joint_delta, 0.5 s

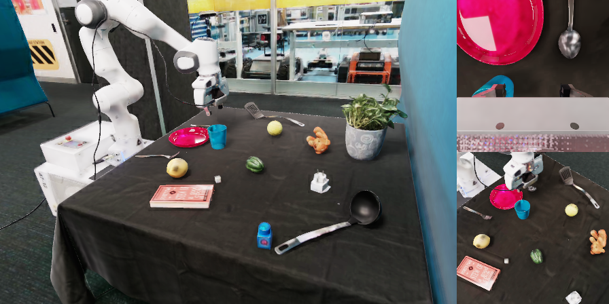R joints 2 -18 12 -147 4 133 63, 422 103 132, 4 0 -100, 10 99 0, 74. Camera 1011 -907 527, -42 78 -46, 90 44 -7

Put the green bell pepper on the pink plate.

R431724431742462454432501
